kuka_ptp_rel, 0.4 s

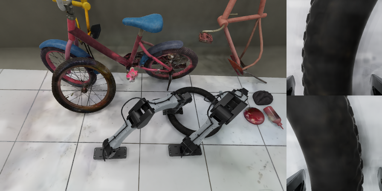R joints -52 117 81 -47 -10 -53, 267 -529 22, 20 2 -98, 2 -100 -1, 83. L joints -61 136 113 -62 -10 -62, 256 -176 29, 20 0 -98, 1 -100 0, 85. Camera -196 34 980, 53 -2 -85, -4 -100 0

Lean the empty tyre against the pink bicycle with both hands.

R: PTP_REL {A1 0.07, A2 0.21, A3 0.21, A4 -0.13, A5 0.02, A6 0.13}
R: GRIP(42.5)
L: PTP_REL {A1 0.03, A2 -0.19, A3 -0.58, A4 0.57, A5 0.00, A6 -0.07}
L: GRIP(45.8)
